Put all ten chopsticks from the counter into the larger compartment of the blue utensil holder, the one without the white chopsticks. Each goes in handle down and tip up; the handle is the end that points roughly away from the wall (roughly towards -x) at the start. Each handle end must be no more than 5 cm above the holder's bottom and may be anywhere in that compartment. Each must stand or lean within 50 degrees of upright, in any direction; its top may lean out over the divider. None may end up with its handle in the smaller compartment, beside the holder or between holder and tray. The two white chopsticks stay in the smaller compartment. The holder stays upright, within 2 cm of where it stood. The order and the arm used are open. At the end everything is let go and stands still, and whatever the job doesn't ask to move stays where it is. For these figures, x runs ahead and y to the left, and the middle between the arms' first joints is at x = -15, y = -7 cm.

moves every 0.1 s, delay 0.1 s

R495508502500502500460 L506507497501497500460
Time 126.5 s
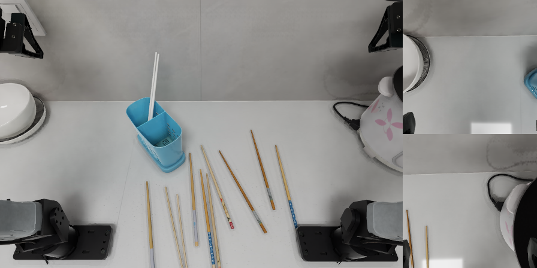C556 R592566343500587549600500500098 L414568340500589545600499501098

R490516504500504499460 L511514493501493500460
R475534503497503500460 L528528481499491498460
R462543502496502500463 L541533473499489497464
R453550500493501500473 L548538467497488495473
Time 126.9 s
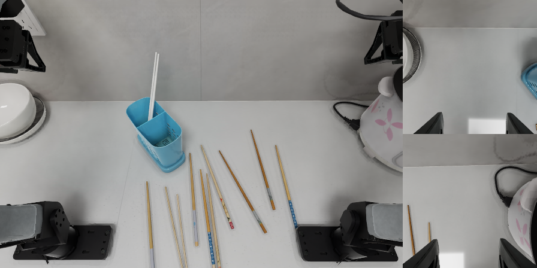C556 R586575343499590543600500501041 L421576336500591542600499503042

R450553501492502501490 L548541466495485494490
R450554502490502502500 L545543467494483493500
R449558503489502502500 L544545468494482493500
R449561504488501502500 L542545468496482493500
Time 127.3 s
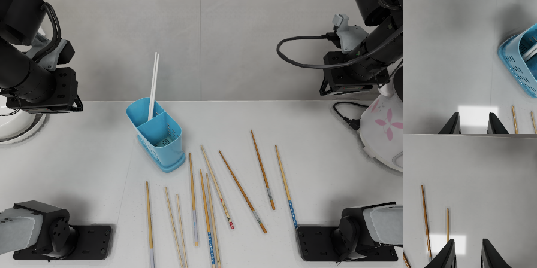C556 R568593340496595530600502507023 L439591323503594533600495506024

R448563503488501502500 L541544469497482493500
R451564502490501501500 L541545468499483493500
R451566502491500502500 L541546469500483493500
R459565501493500502500 L541550467500485492500
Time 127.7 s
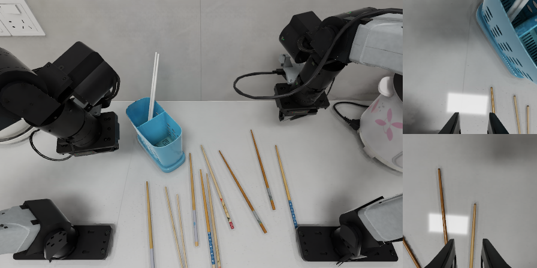C556 R552615338497599513599502511023 L455608311505596527599491512024

R466564502494500502500 L542552468500485492500
R480554499496500501500 L537556470499487493500
R491545497496500500500 L534556473499489494500
R496526498 L518549484500491497500
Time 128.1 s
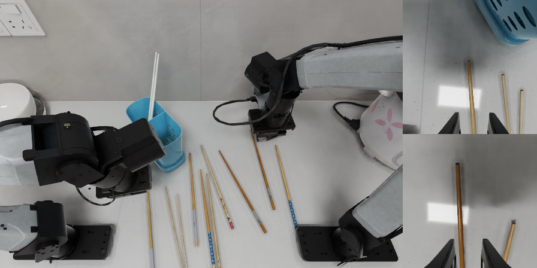C556 R544636337498600504599501513023 L467627297507597523598489516024

R497512500 L505542493501494500500
R497504500 L500524500502495500500
R498502499 L500511503502496499500
R499502496 L501501504502497499500
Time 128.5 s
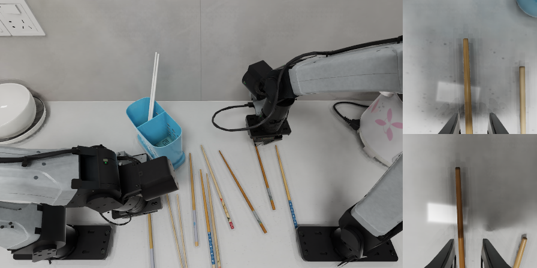C556 R543640337498600505599501513023 L470640293506598521597490520024

R500502496 L498500503
R500502496 L494500502501498502500
R501502496 L493501501501499503500
R501502497 L493501501501499503500
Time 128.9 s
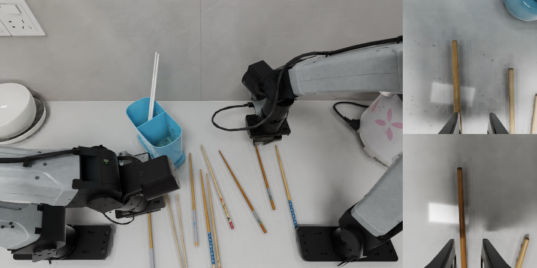C556 R543640337497600504599502512023 L471640294509597522597486521024

R501501498 L493501500501499503500
L494501500500499503500
L495501500
L497500500
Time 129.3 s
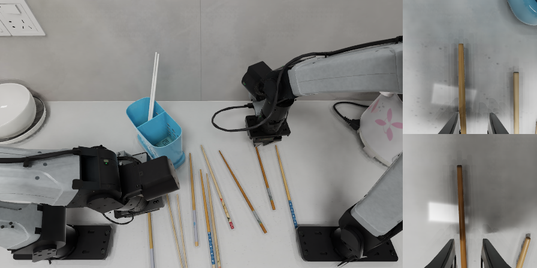C556 R543641337498600504599502512023 L470640294507597523597488522024

hold
hold
hold
hold
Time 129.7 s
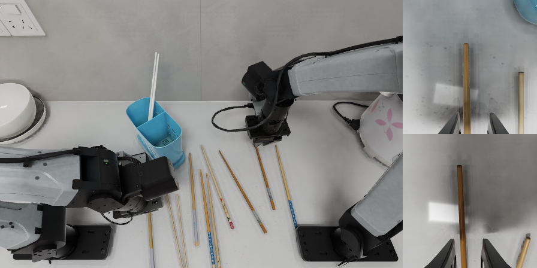C556 R543641337498600504599502512023 L469641294506597523597489522024

hold
R497502497 L500502494
R495504493499500499500 L499504488
R496504493 L498504489
R498502497 L497503493500500499500
R501504500499501499500 L499503499499499501500
R501506502 L499505500499499503500
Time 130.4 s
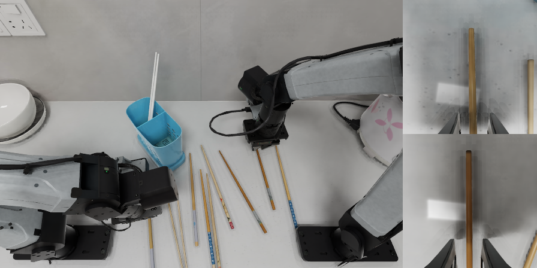C556 R541642334498600502599501513023 L469642291505597522597491520024

R501508502498501498500 L501507500499499505500
R500508503498501499500 L503507500498499505500
R499507504498501499500 L506505501499499504500
R498507506499501499500 L507508502499499504500
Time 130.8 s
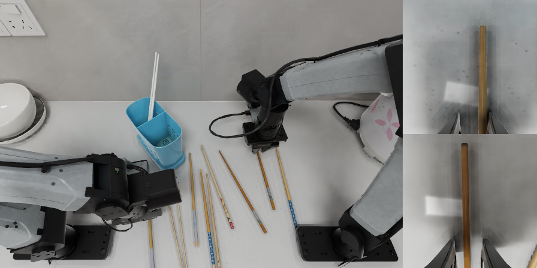C556 R542644333500600499599500513023 L467644291497598520598498521024

R498507506 L507507501
R499507504 L505507501
R499507504 L505508501
R499507504 L505508501
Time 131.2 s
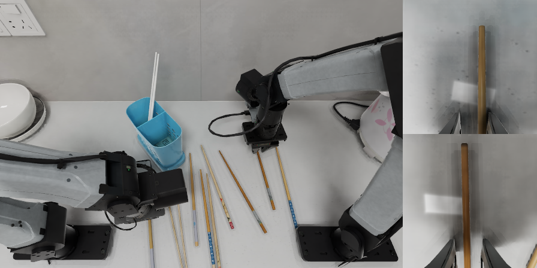C556 R542644333501600497599499513023 L467644291492598519598504521023

R499507504 L505508501
R499507505 L505507501
R499507505 L505508501
R499507505 L505508501
R499507505 L505508501
R499507504 L505508501
R499507504 L505508501
R499507504 L505508501
R499507505 L505508501
R499507504 L505505501500499498495
R499507504 L505501501500499498495
R499507504 L504502501500499498494
R499507505 L505502500500499498494
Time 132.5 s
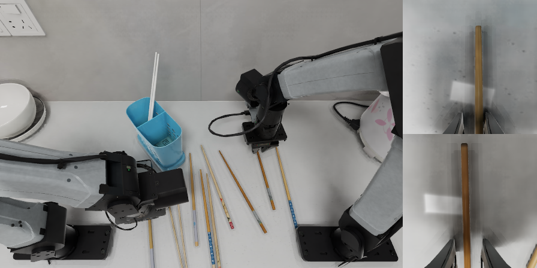C556 R542644333502600497599499513023 L468644291493598520598503520018

R499507504 L504502500500499498494
R499507504 L503501500500499499495
R499507504 L502501500500499499495
R499507505 L501501500500499500495
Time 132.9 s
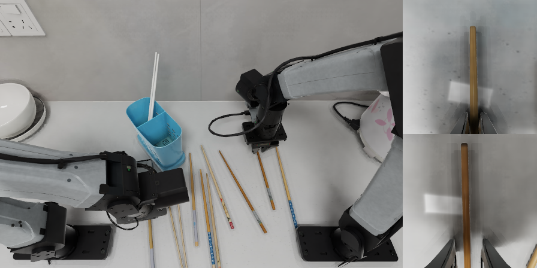C556 R542644333502600497599499513023 L469644291495598520598501521009

R499507505 L500501499500499500495
R499507504 L499501499499500501495
R499507504 L492487500500501504500
R499507505 L485472500500501507500
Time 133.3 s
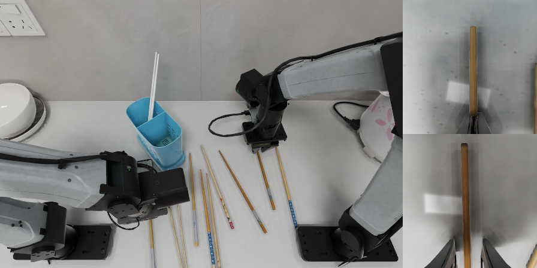C556 R542644333502600497599499513023 L469644291495598520598501522005

R499507505 L486446508506505506500
R499507504 L491425517512507502507
R499507505 L495413529521512498500
R499507505 L494411535526515498500
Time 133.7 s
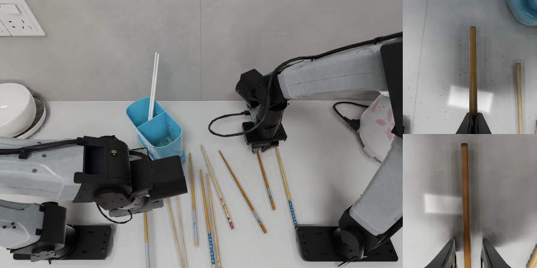C556 R542644333502600497599499513023 L469629294495596526598499519005

R499507504 L497413540533518495500
R499507504 L504414543538521491500
R499507504 L507416545541520489500
R499507505 L510415545544519488500
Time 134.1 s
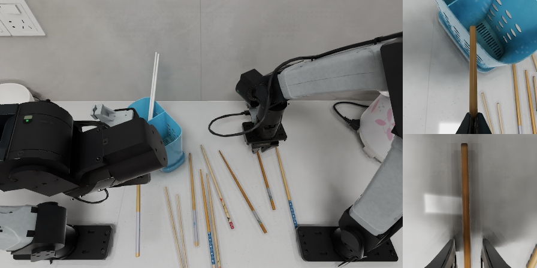C556 R542644333502600497599499513023 L469604304511584553599486502005

R499507504 L513413548546514490500
R499507505 L515409548547510491500
R499507505 L517411548546506495500
R499507504 L518412547545503497500
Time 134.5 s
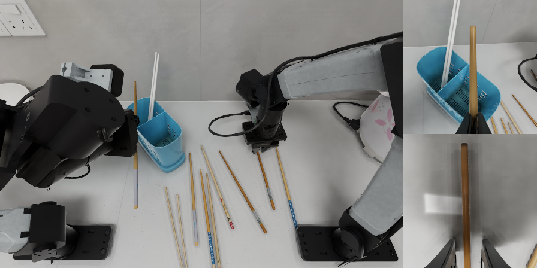C556 R542644333502600497599499513023 L472583317526556579596481481005

R499507504 L520416544541503498500
R499507504 L521418542538504498500
R499507504 L517428537531504497500
R499507505 L512437531525504496500
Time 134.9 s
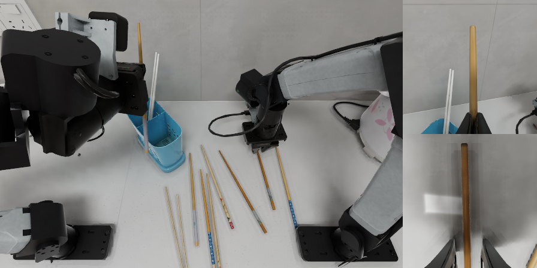C556 R542644333502600497599499513023 L477563333526524593597493475005

R499507505 L509452517517505495500
R499507504 L508461506513505494500
R499507504 L507466499510505493500
R499507504 L505469498508504493500
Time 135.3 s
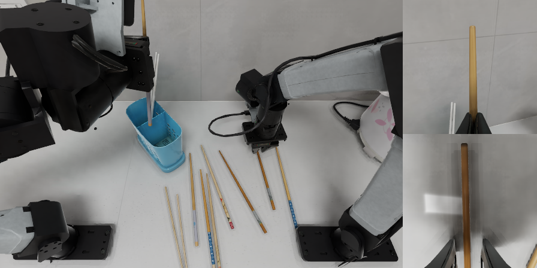C556 R542644333502600497599499513023 L478559338526517595596497474005

R499507504 L504472497507504493500
R499507505 L503473497506504493500
R499507504 L502475497506503494500
R499507505 L500480498505502495500
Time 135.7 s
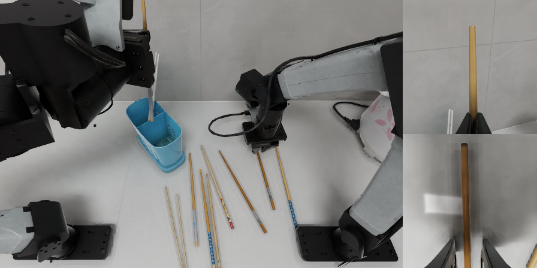C556 R542644333502600497599499513023 L479555338528513595596496472005

R499507504 L499488498503501496500
R499507504 L499495499
R499507505
R499507505
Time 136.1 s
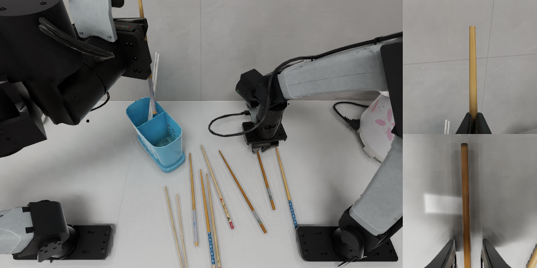C556 R542644333502600497599499513023 L479551338530508595595493471005

R499507504
R499507504
R499507504
R499507505
R499507504
R499507504
R499507505
R499507504
R499507504 L500510501501500498500
R499507505 L501519501502500496500
R499507504 L501545501503500495500
R499507505 L501566501502500496500
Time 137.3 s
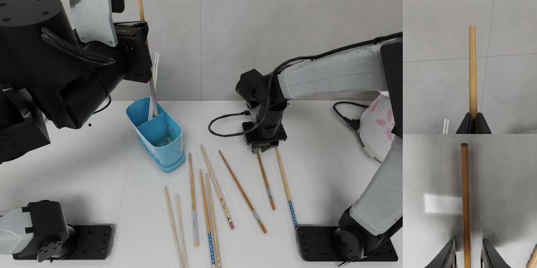C556 R542644333502600497599499513023 L479556338530507595595492470005

R499507505 L501575501502500497500
R499507504 L501570501503500496500
R499507504 L501554501503500494500
R499507505 L501543501503500495500
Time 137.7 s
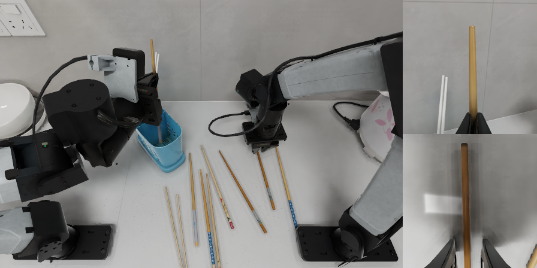C556 R542644333502600497599499513023 L479582338530511595595495471005

R499507505 L500528500503500495500
R499507504 L499522500502500497500
R499507504 L498513499
R499507504 L498506499
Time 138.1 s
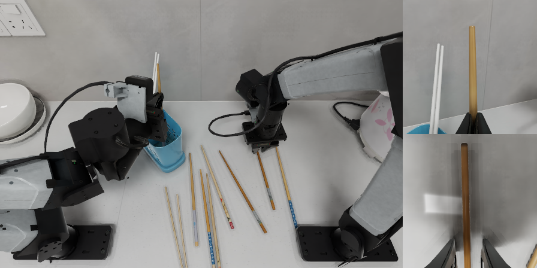C556 R542644333502600497599499513023 L479593338530511595595495471005

R499507504 L498503499
R499507505 L497505499
R499507505 L497508499
R499507504 L497508499
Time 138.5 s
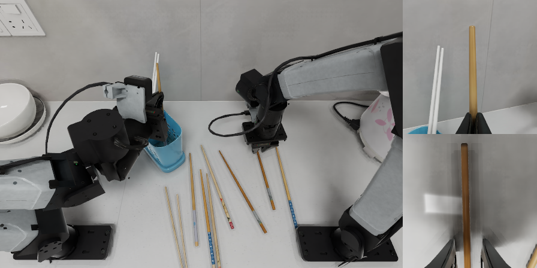C556 R542644333502600497599499513023 L479592338530508595595493470005

R499507505 L498508499
R499507504 L498505500
R499507504 L499503500
R499507505
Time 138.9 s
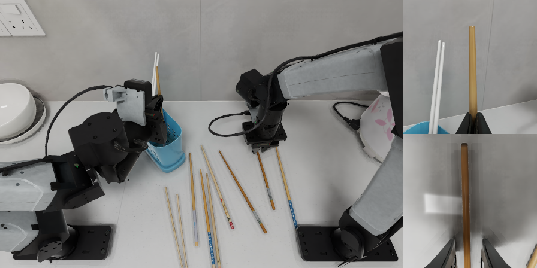C556 R542644333502600497599499513023 L479594338530509595595493470005

R499507504
R499507505
R499507505
R499504504500500500495 L498503500499499501524
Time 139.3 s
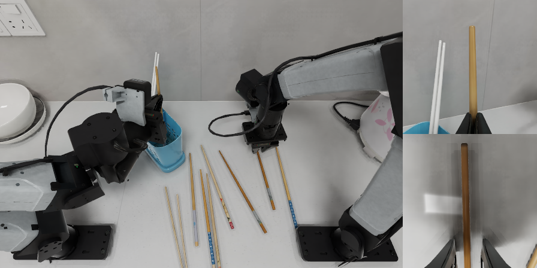C556 R542644333502600497599499513023 L478594338530509595595493470005

R499501504500500500495 L496505500498497502524
R499501504500500500494 L493506490498497503515
R500501505501500499494 L490507480497498504500
R499501506501500500494 L485509476495501505500
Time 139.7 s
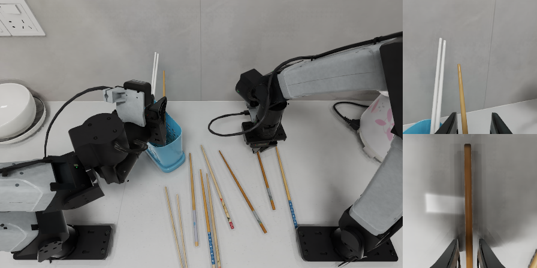C556 R541644333501600497599500513016 L478595337530510595595494471028

R499501505501500500494 L482511478493503506500
R499501505501500500495 L471518492489502510500
R499501505501500500495 L464526502485503515500
R499501505501500500495 L458531514478503517500
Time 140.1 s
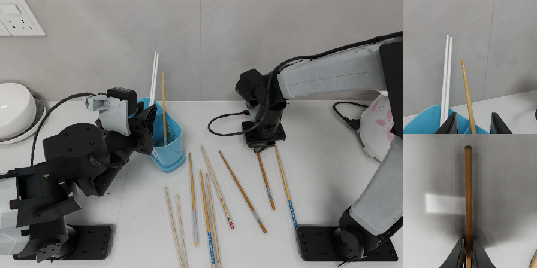C556 R541644334501600497599500513007 L471593331532513594595494469028

R500501504501500500495 L462531518473505518500
R503489500499501499500 L470522519468507516500
R505476496497501497500 L476517518465509513500
R499458497502501499500 L478510518471507509500
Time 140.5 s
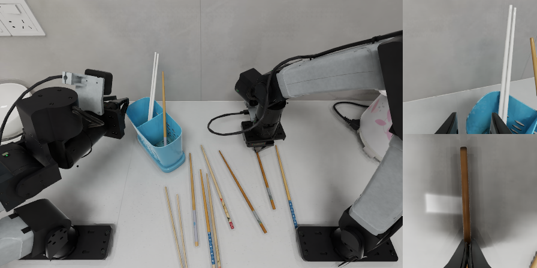C556 R541644334501600496599499513004 L454598341521538590597499477028

R493442497506500501507 L477505516479504506500
R482425499515498506500 L488505505488505503500
R472413502522496510500 L498499499495506502500
R464410504528495514500 L505496496498506501500
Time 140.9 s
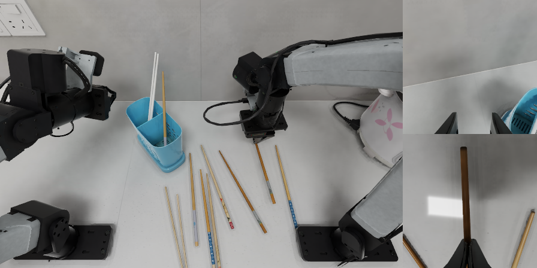C556 R537629334498600503599502515004 L445602347518558579598499479028

R461412506531494516500 L505493498500504501500
R460416507534493517500 L504492499
R459416508536493519500 L503491500
R456414511539494521500 L502492500
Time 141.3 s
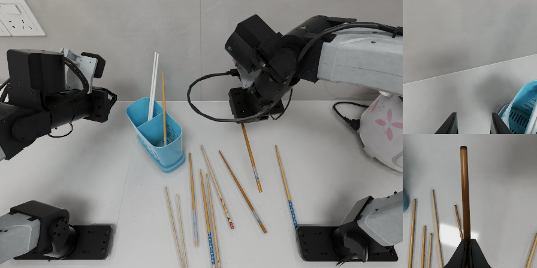C556 R523605334480593530595511528004 L446602346520560578597499476028

R454410514541495523500 L502494500
R450407516542497524500 L501496500
R448405516542499525500 L501498500
R446404516541500524500
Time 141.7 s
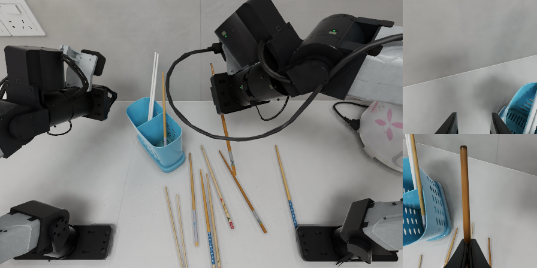C556 R508587334461574555589516542004 L446601347520559578597500475028

R445402515540500524500
R445408516536500522500
R446417516532500520500
R455433512523500516500
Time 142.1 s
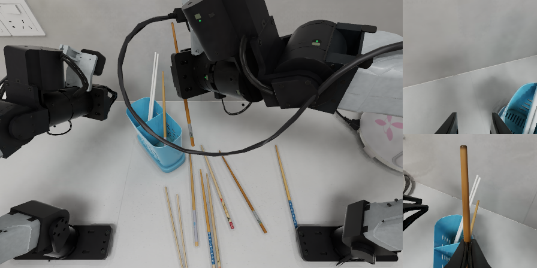C556 R489568336447546571584516553004 L446600346520559578597500475028

R464444509517500514500
R481454505512501512500
R493461503509501510500
R501467502506502509500
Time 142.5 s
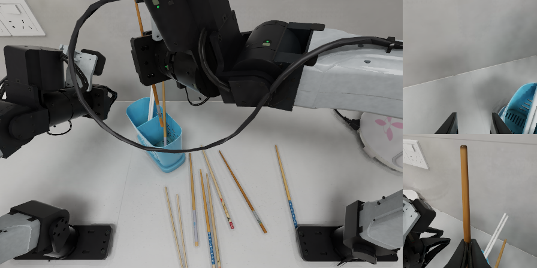C556 R477560338442533575581514557004 L446600346520559578597500475028

R503469501505502508500
R503471501505502508500
R503472501505502508500
R502476500504501507500
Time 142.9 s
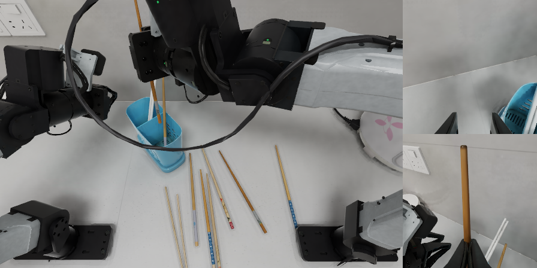C556 R477558338442530576581515556004 L446600346520559578597500475028

R503480499503500505500
R503485498502500503500
R503490498
R503494498
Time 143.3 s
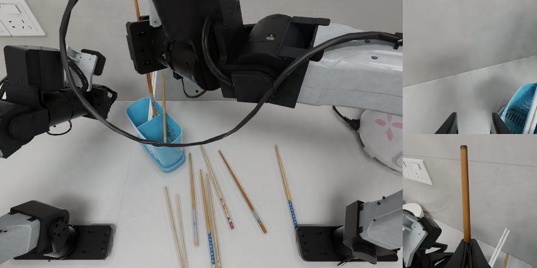C556 R477554339442526577581517556004 L446600346520559578597500475028

R502498499
hold
R500503500
R499504500
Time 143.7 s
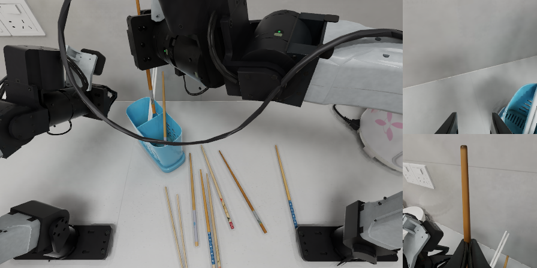C556 R477552338441524577581517556004 L446600347521559578597500475028

R500504500
R500503500
R500503500
R499503500
R500503500
R500503500
R498512501501500502500
R497520501502500505500
R497546501502500505500
R497563501502500505500
R498569501502500505500
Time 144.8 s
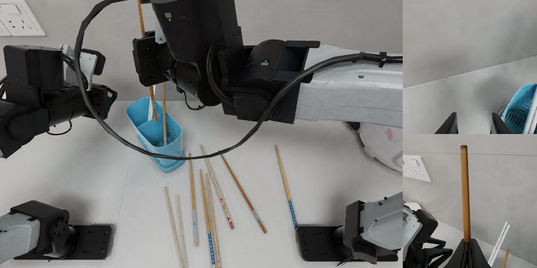C556 R477563338441525577581517556004 L446600347521559578597500475028

R497566501502500506500
R495554502502500506500
R495548502502500504500
R497535501501500503500
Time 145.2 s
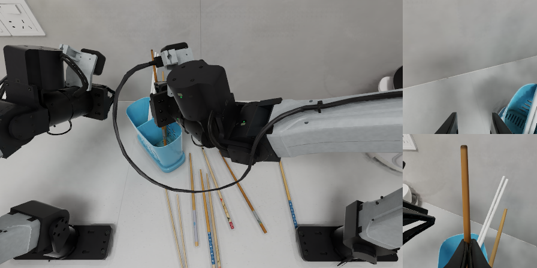C556 R478586338442526577581516556004 L446600347521559578597500475028

R498527501501500502500
R499517501
R499512500
R500510500
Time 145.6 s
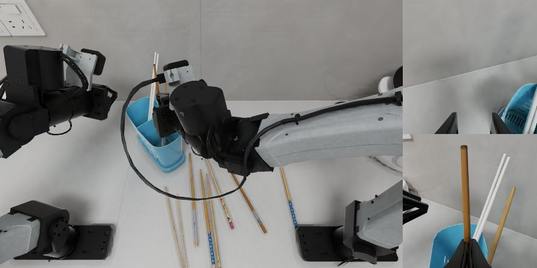C556 R478593338441525577581517556004 L446600347521559578597500475028

R500510500
R500511500
R501512500
R501512500
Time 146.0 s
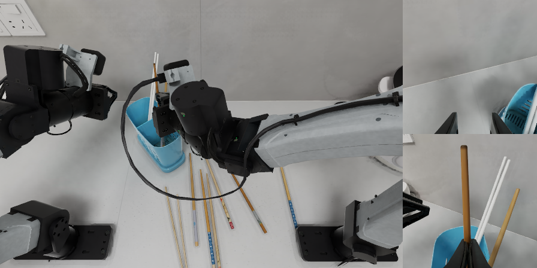C556 R478593338441523577581518556004 L446600347521559578597500475028

R501508500
R500503500
hold
hold
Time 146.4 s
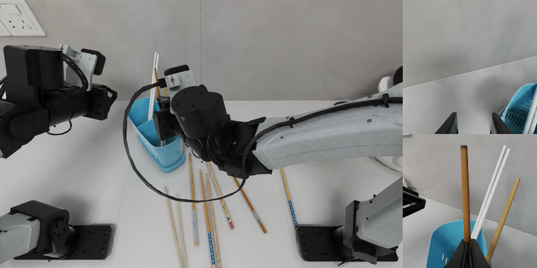C556 R478595338441524577581517556004 L446600347521559578597500475028

hold
hold
R500500500499500500514
R501500499499500500512
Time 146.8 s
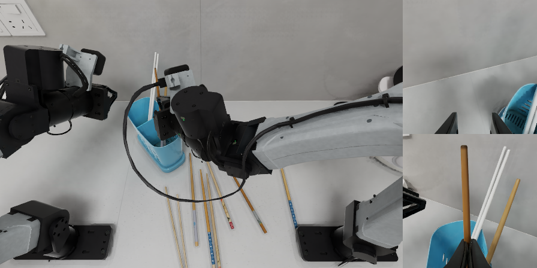C556 R478595338441524577581517556006 L446600347521559578597500475028

R510501491498501498507
R520503483496503497500
R532509468490505494500
R539509458486506494500
